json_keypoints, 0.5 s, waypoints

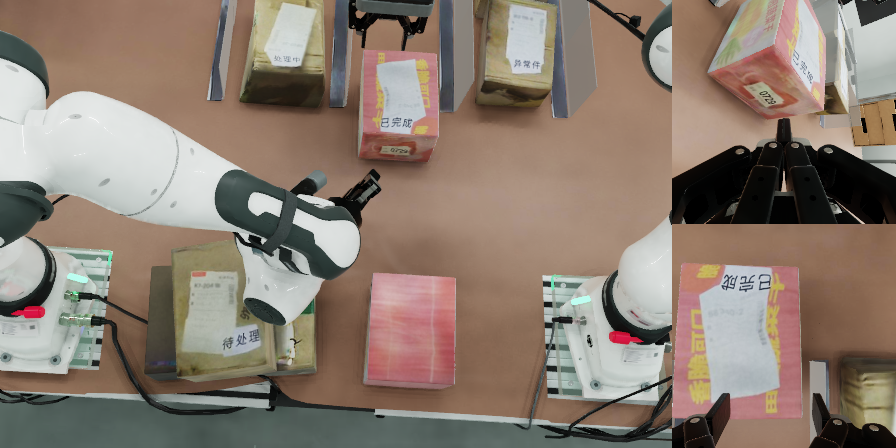R 449 -83 178, -26 4 -96, 1 100 4, 71. L 199 -73 135, 78 -45 -43, 15 -54 83, 1. Camera -231 -14 1160, 31 0 -95, 4 -100 1
{"right": {"points": [480.7, -88.0, 293.5, 448.8, -128.8, 176.1, 449.9, -38.0, 179.4]}, "left": {"points": [105.4, -18.9, 186.9, 200.9, -78.4, 143.9, 197.9, -67.4, 126.8]}}

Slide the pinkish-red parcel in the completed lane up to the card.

{"right": {"points": [278.4, -96.0, 273.6, 289.0, -144.3, 155.1, 292.2, -53.1, 153.4]}, "left": {"points": [69.4, 33.7, 229.9, 166.7, -22.1, 186.1, 163.6, -11.1, 169.7]}}
